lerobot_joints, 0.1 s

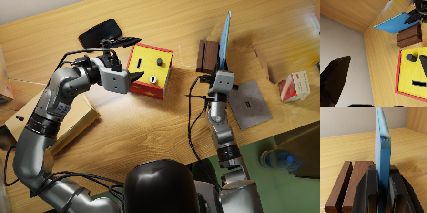R joints -14 -9 4 -3 13 7 -23, 369 -214 76, 96 -28 -7, -28 -96 0, 8. L joints -90 65 -64 10 -37 -18 -46, 351 22 257, 30 -88 -36, -66 8 -75, 81. Camera 97 10 942, 19 -3 -98, -15 -99 0
{"right_j1.pos": -13.8, "right_j2.pos": -8.8, "right_j3.pos": 4.0, "right_j4.pos": -2.7, "right_j5.pos": 12.9, "right_j6.pos": 7.3, "right_j7.pos": -23.0, "right_grip.pos": 9, "left_j1.pos": -89.6, "left_j2.pos": 65.1, "left_j3.pos": -64.1, "left_j4.pos": 10.0, "left_j5.pos": -37.5, "left_j6.pos": -18.5, "left_j7.pos": -45.8, "left_grip.pos": 99}

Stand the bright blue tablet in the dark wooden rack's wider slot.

{"right_j1.pos": -13.7, "right_j2.pos": -8.8, "right_j3.pos": 4.1, "right_j4.pos": -0.6, "right_j5.pos": 12.8, "right_j6.pos": 5.5, "right_j7.pos": -22.2, "right_grip.pos": 0, "left_j1.pos": -89.6, "left_j2.pos": 65.1, "left_j3.pos": -64.1, "left_j4.pos": 10.0, "left_j5.pos": -37.5, "left_j6.pos": -18.5, "left_j7.pos": -45.8, "left_grip.pos": 100}
